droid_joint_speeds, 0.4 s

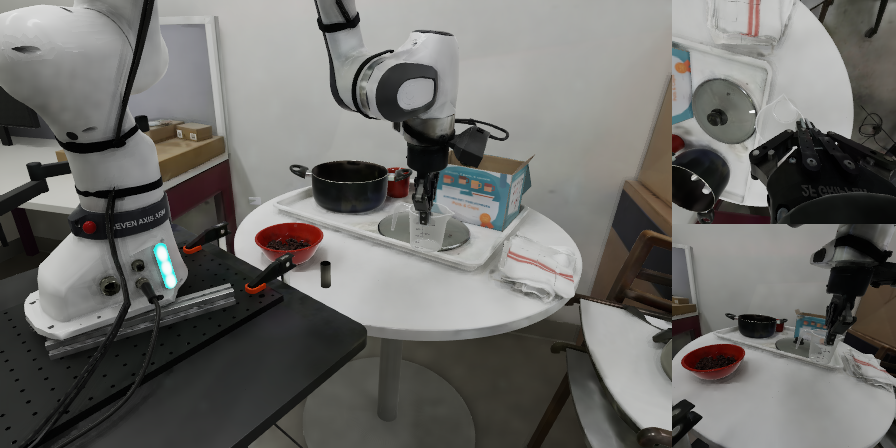R joints -54 22 24 -137 -15 161 -126, 466 -234 155, 11 1 -99, -95 -30 -11, 4. Camera -217 -611 482, 68 61 -40, 67 -74 0

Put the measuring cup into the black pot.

[0.01, 0.01, -0.01, 0.00, 0.01, 0.01, -0.01, 1.00]
